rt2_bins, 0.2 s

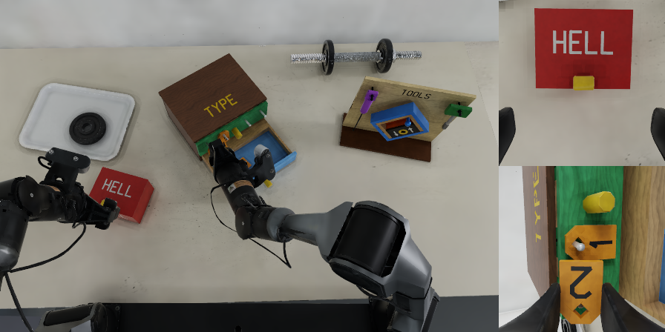R 353 53 105, 84 35 -41, -35 -22 -91, 29. L 219 303 156, 25 -8 -97, -30 -95 0, 104. Camera -1 -4 865, 38 -2 -92, -3 -100 1

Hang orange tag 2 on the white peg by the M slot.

0 132 129 126 128 128 128 209 128 128 128 128 128 128 0
